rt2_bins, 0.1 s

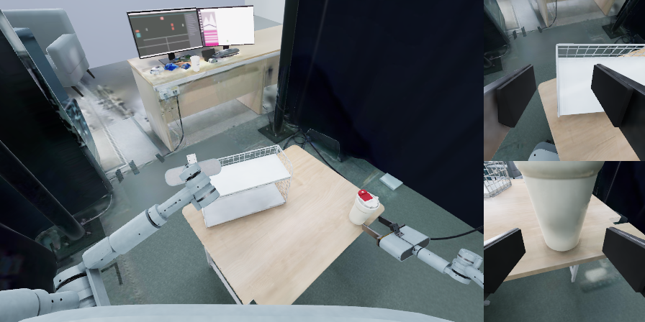R 535 -572 60, 83 38 -41, 42 -91 0, 88. L 582 159 332, 67 14 -73, 28 -96 7, 62. Base. Camera 24 0 946, 71 0 -71, 0 -100 1

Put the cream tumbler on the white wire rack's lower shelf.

0 132 130 128 128 128 128 0 128 128 128 128 128 128 77 128 128 128
